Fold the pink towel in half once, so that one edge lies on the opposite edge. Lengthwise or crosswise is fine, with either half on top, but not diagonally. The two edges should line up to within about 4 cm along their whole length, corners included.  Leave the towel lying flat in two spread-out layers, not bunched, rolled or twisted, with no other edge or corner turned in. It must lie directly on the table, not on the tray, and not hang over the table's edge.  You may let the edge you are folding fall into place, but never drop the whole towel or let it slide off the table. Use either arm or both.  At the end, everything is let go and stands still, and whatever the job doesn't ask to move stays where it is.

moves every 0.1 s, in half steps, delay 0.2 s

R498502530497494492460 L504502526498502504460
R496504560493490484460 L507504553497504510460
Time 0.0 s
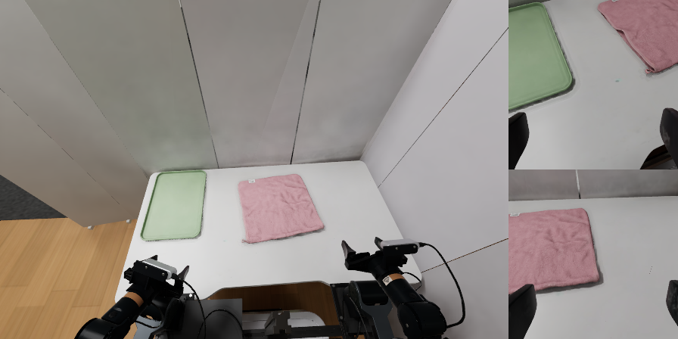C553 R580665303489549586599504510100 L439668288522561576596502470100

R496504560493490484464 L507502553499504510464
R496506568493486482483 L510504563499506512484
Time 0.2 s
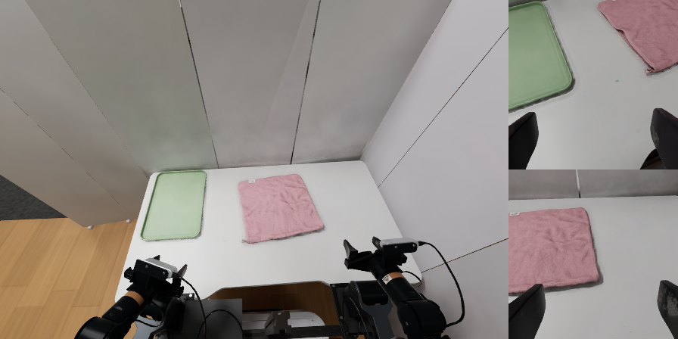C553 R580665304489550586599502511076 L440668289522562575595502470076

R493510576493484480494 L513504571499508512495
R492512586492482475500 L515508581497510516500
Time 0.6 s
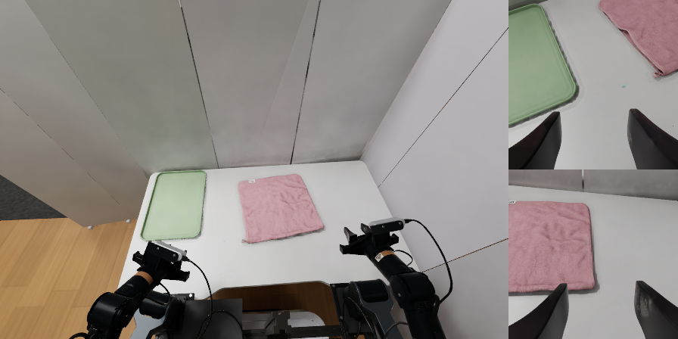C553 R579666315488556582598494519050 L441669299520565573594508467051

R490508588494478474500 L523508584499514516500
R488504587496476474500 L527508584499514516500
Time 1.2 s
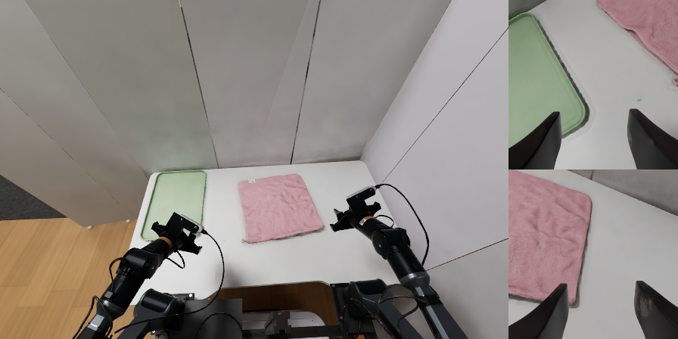C553 R576671337488567573588474539050 L447674320518572567588519456051

R481516579495478478500 L537508581501518514500
R481516577495476478500 L539510581501518514500
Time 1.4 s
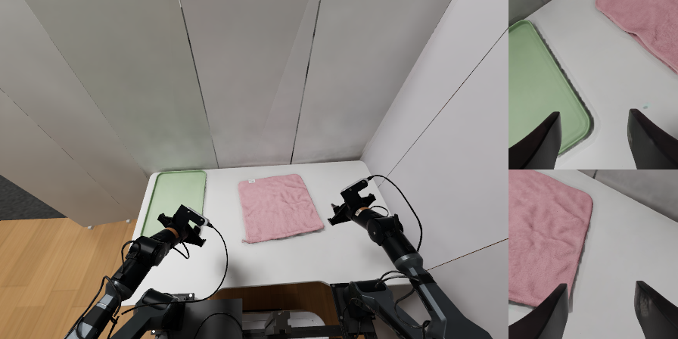C553 R575672344487570570585471544050 L449675326517574565584523451051

R481522579494474476500 L541512583501520514500
R481518575495474478500 L539514579499520514500
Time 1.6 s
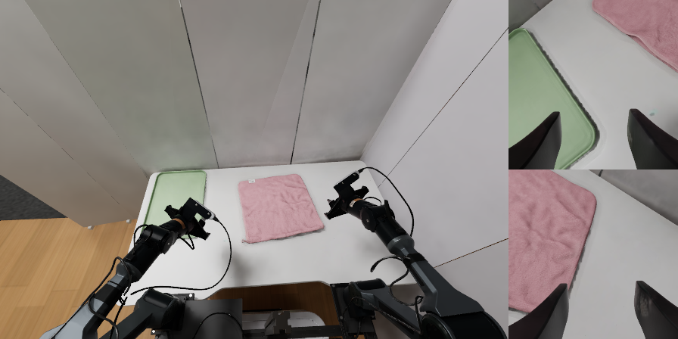C553 R574675348487573568581469549050 L451676331517575563582525448051

R479522575495472478500 L541514579501520516500
R479524575496472476500 L545518577501520516500
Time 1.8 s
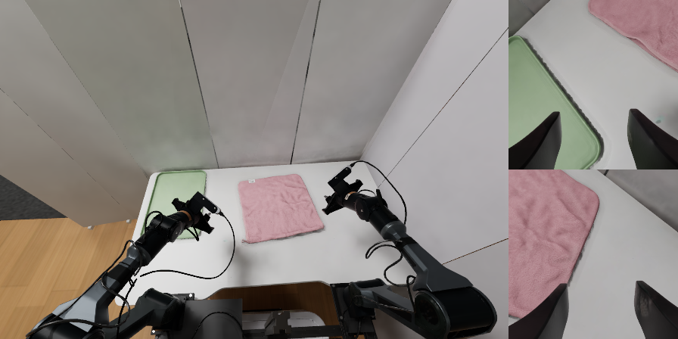C553 R572677356487576564575465557050 L454679339517578561577528442051

R477524571495474478500 L543518573501518514500
R477526571495474480500 L543520575499520516500
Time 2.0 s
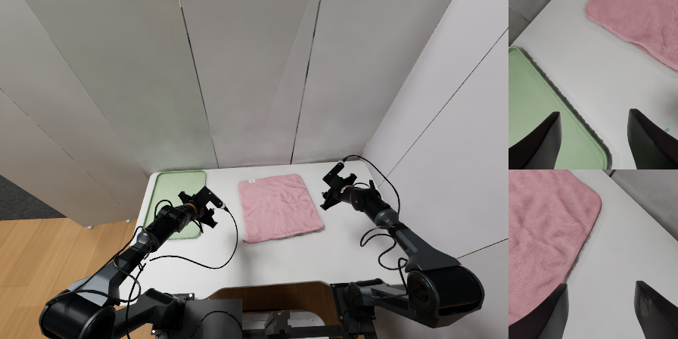C553 R571679360487577562569462561050 L456680343517579559573531439051

R477530571493472478500 L545524575499520516500
R478532565493472478500 L543524571499520516500
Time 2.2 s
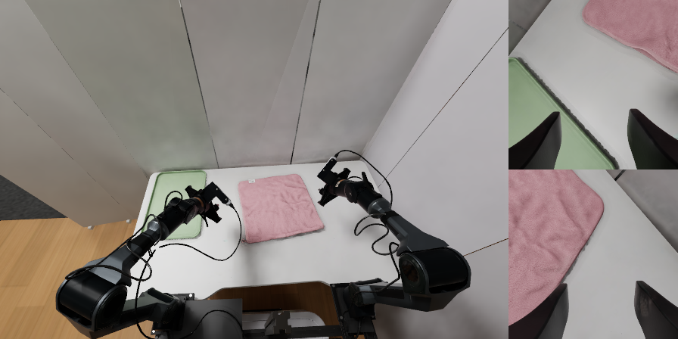C553 R569681366487579560563460566050 L459682349516580558569533435051

R476536561491472477500 L544528567499520516500
R478538561491470477500 L544532569499520518500
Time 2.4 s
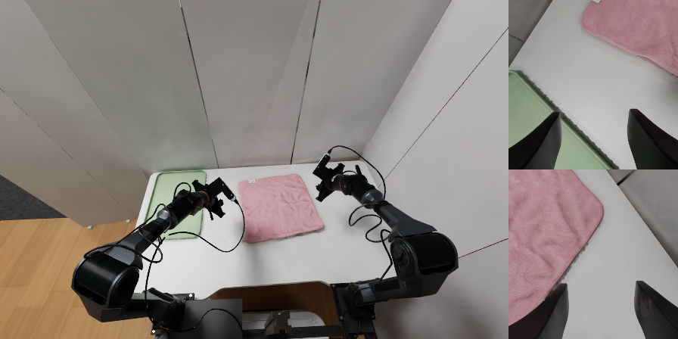C553 R567684373487581557554457573050 L464685356515582556562536431051

R478538559491472479500 L542532563497520518500
R478540557491470479500 L542536563495520518500
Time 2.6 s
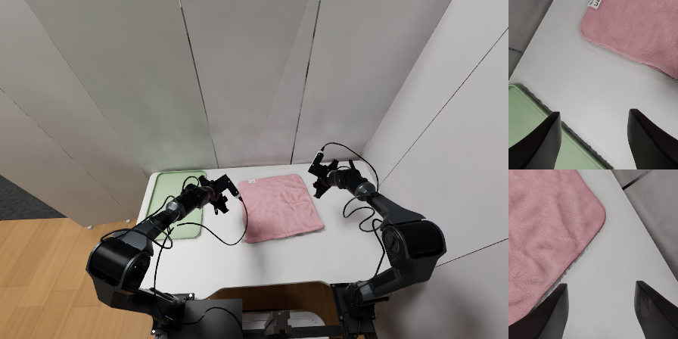C553 R566686377487582555548457576050 L466687361515582555558538428051

R476542557489470479500 L542540561495520520500
R476540555491472479500 L540538559495518520500
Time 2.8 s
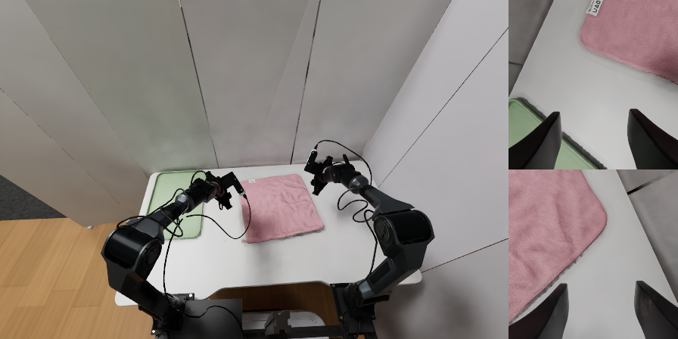C553 R564690383488585552537456582050 L470691368514583553551540424051

R475544552491472479500 L540542557495516520500
R474546554491470479500 L540544557497518520500
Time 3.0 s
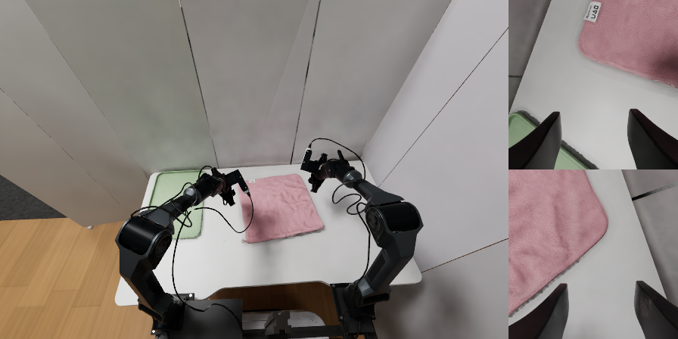C553 R562693387488586549531456584050 L473693372513585552546541422051

R477546551491472481500 L539542555497516520500
R477548551489470479500 L539546555497516520500
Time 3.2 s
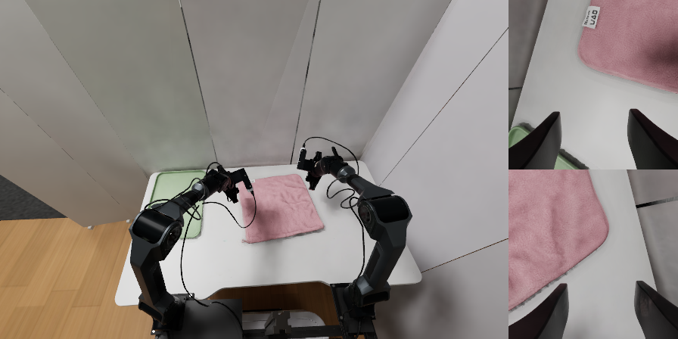C553 R560697393489588546521457588050 L476698378510586550539543419051

R477548549489470481500 L537546553495516522500
R477546545491472481500 L535544548495514520500
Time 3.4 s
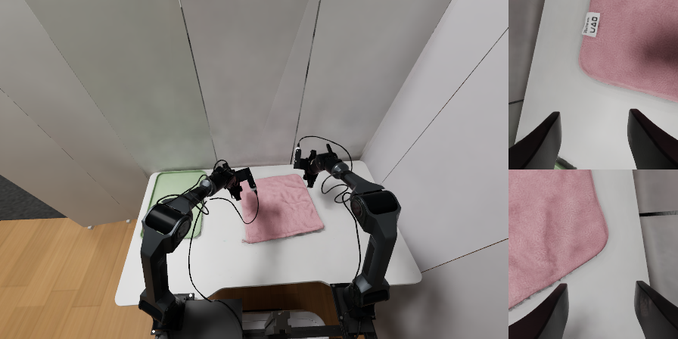C553 R558701397489590543512458590050 L479702383508587549533544417051

R486534527493480486500 L524530532495510516500
R489530521495482488500 L520526525497508512500
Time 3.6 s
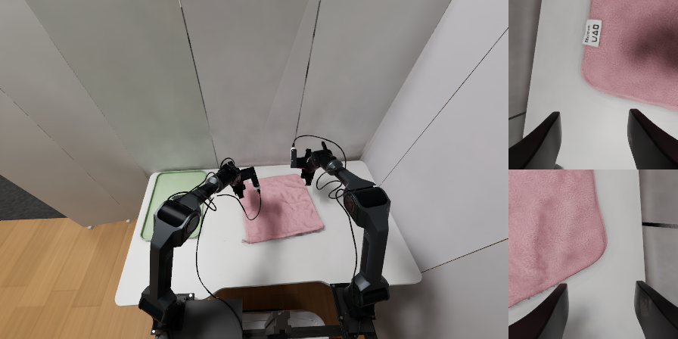C553 R556704401490591540505460591050 L482705386506588548529544415051

R489526521495484490500 L517522523497506512500
R489524521495484490500 L517522523499506512500
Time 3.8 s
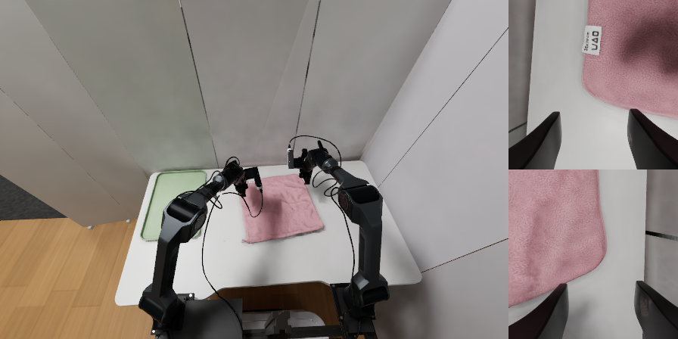C553 R555707403490592538499461592050 L484708389504588547525544414051

R491522515495486490500 L515520517497504510500
R493520512497488492500 L513518513497504508500
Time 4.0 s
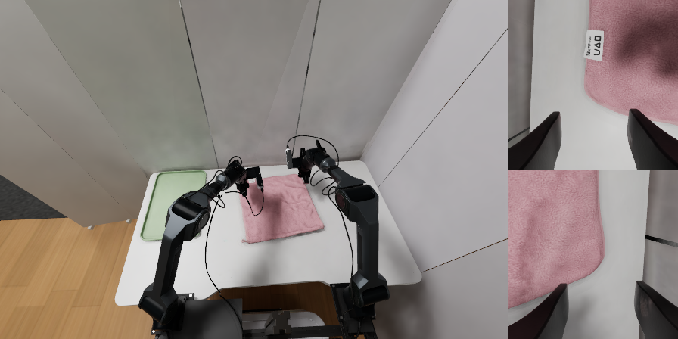C553 R554709406491593537493463593050 L485710392502589546522545413051

R493516510496490494500 L511514511497504508500
R495514510496492494500 L509512511499504508500
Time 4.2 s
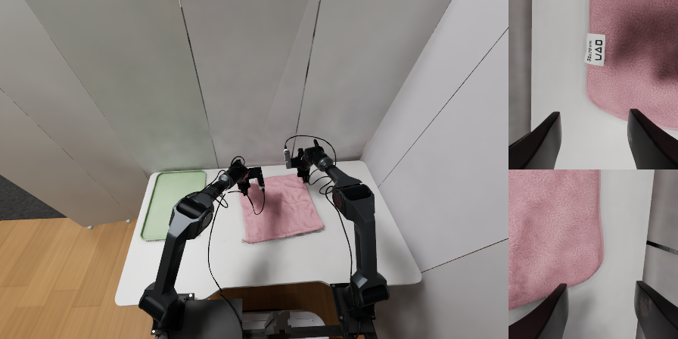C553 R553711407491593535490464593050 L486712394500589546520545413051

R495514510496492494500 L509510509500504506500
R493514508496492494500 L509510509500504506500
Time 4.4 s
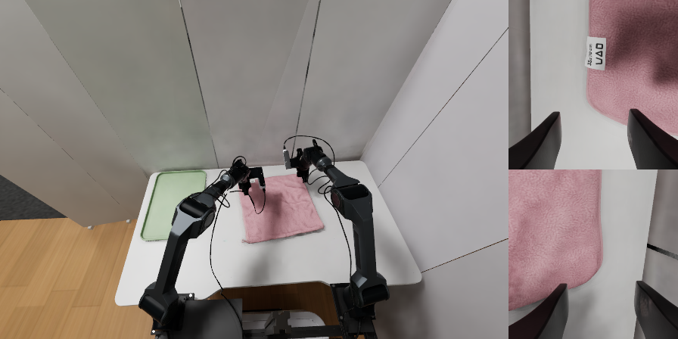C553 R553712408492593535488464593050 L486713394500589545519545413051

R494512506498492494500 L510510507498502506500
R496508502498494496500 L508506503
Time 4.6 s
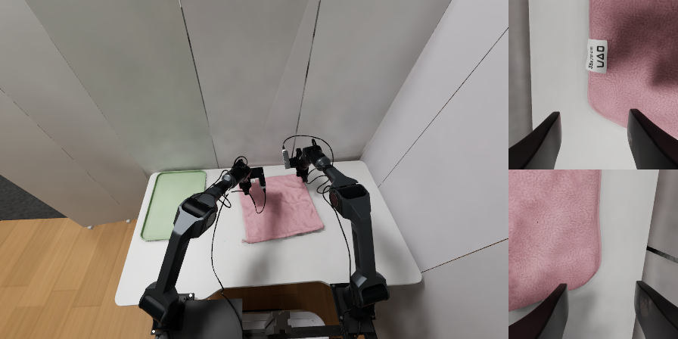C553 R552713409492594534487465593050 L487713395499589546518545412051

R498506500 L504502498
hold
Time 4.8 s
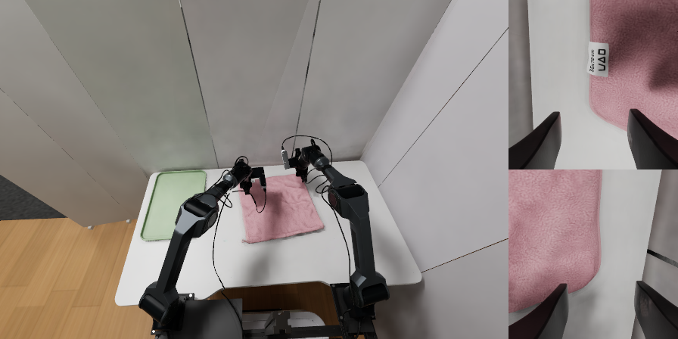C553 R552714410492594534485465593050 L487715396498589545517545412051

hold
hold
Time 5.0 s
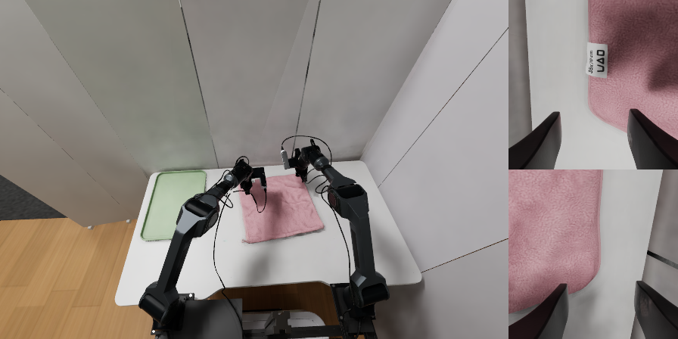C553 R552714410492594534484465592050 L487715396498589545516544412051

hold
hold
hold
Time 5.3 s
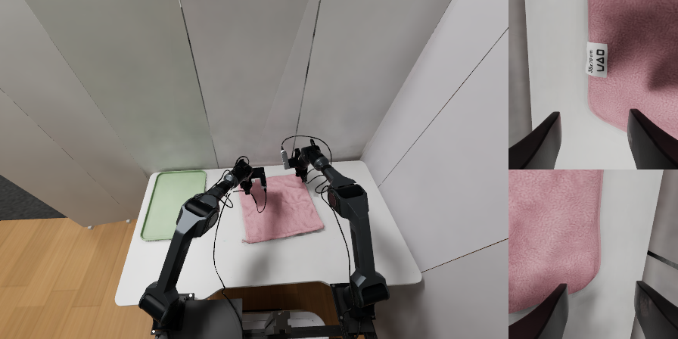C553 R552714410492594534484466593050 L487714396497589545516544412051

hold
hold
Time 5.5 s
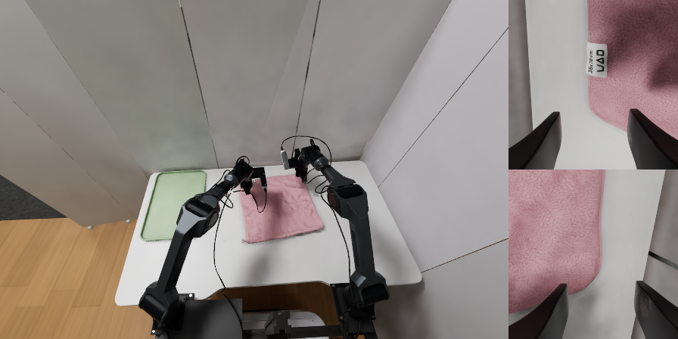C553 R552714409492594533484466593050 L488714396497589545516545412051

hold
hold
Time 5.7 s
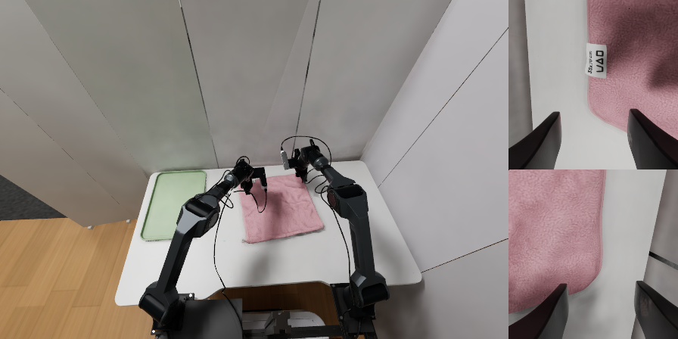C553 R552714409493594533483466593050 L488714396497589545516544412051

R495518520502500500500 L492516524502500500500
R489536539504500500500 L483532547504500500500
R489552543506500500500 L478546555506500500500
R490558535 L475550552
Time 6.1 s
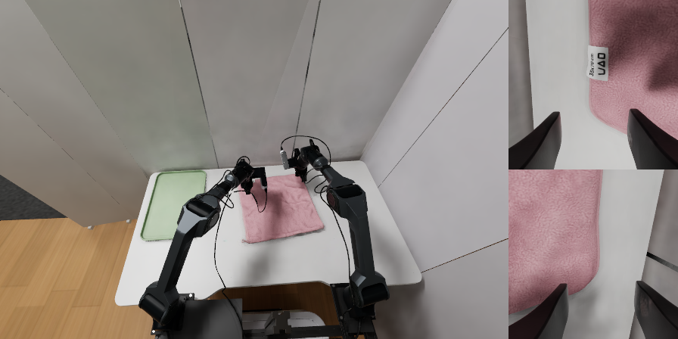C553 R551716413492593535483464592050 L489716398498589546514546412051

R495538522 L480534537
R495526520 L490524529
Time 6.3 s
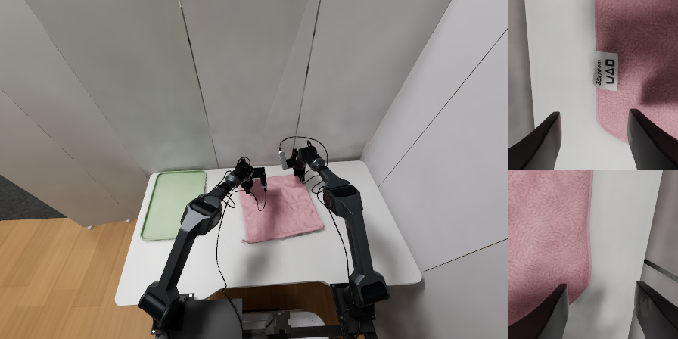C553 R550720414493594535483465592050 L487720401497589546514546412051

R495518520 L494520524
R497524518 L497524522
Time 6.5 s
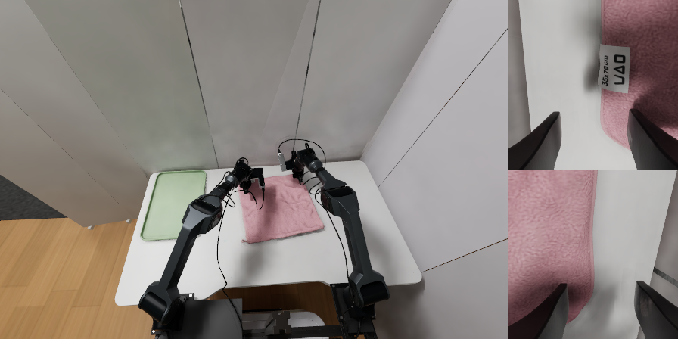C553 R550725416493594534483465592050 L485724404496589546514546412051

R497532510 L495530516
R500534504 L495530510
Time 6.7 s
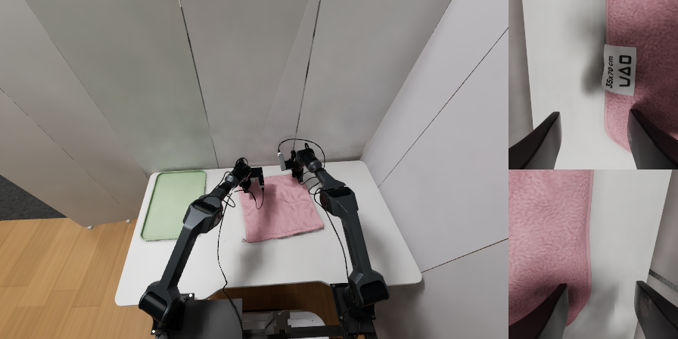C553 R550725418493593536483463591050 L485725406496588547514547413051

R500528502 L496526506
R500526500 L494524502
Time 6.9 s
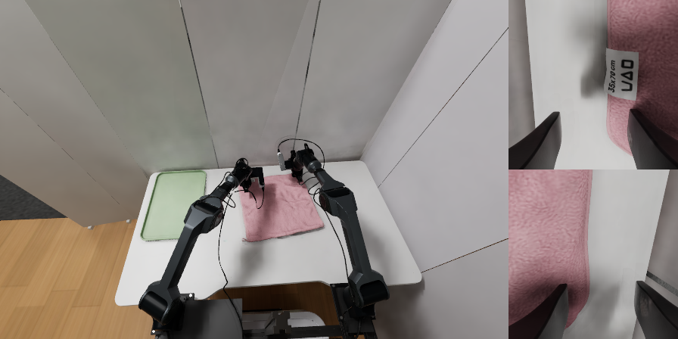C553 R549726418493593536483463591050 L486725407497588548514548413051

R500526498 L492528499500498500482
R502526496 L492534499498498500482
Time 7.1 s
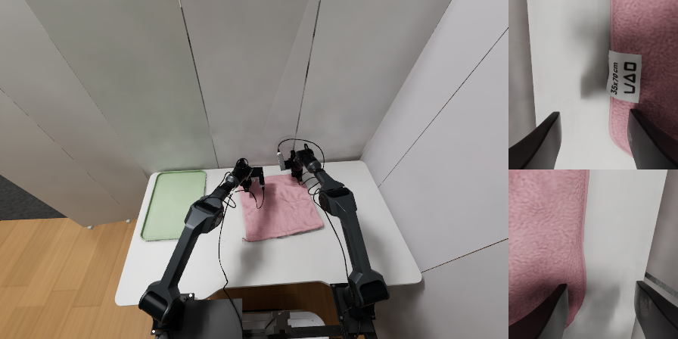C553 R549726419492593537483462591050 L486725407497587549514548414051

R502526496 L492536499498498498473
R502526496 L492532499498498498482
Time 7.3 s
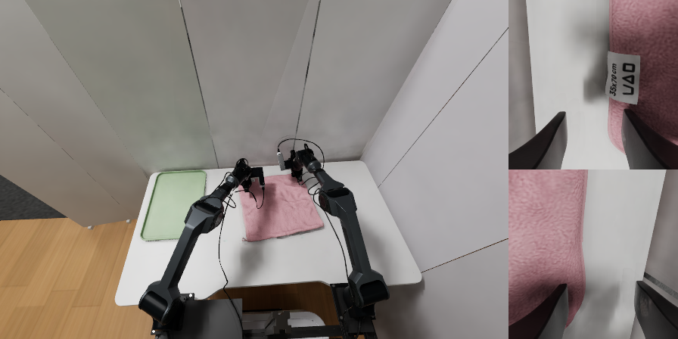C553 R549726419492592537483462591050 L486726407497587549514548414033

R502532494496502500482 L492532499498498498476
R503536492496502500482 L492528499498498498484
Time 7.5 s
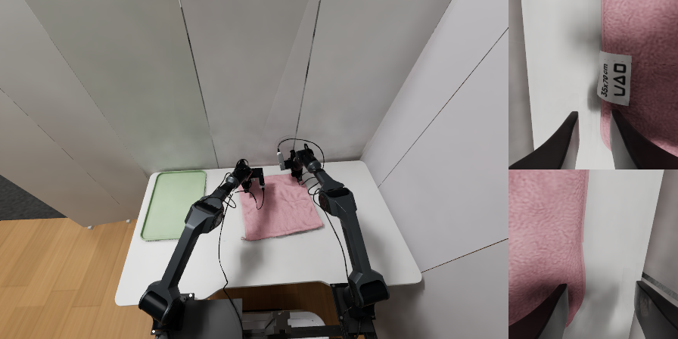C553 R549726420492592538483461591050 L486727407497587548514548414020

R503536492496500500473 L492526499498498498492
R503534492496500500481 L490526499498498500492
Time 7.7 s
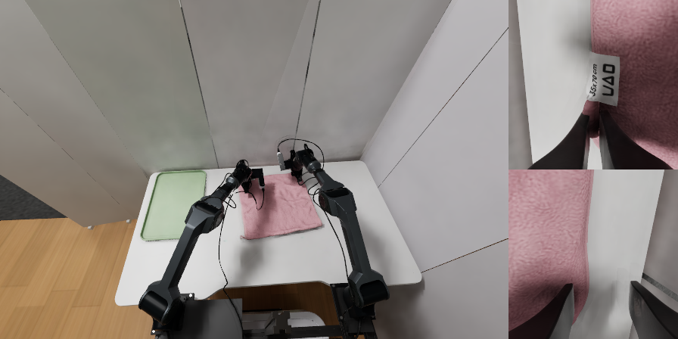C553 R549726420492592538483461591033 L486728407497587549514549414009

R503534492496500500476 L490526497498498500492
R502530494498502500484 L490526495
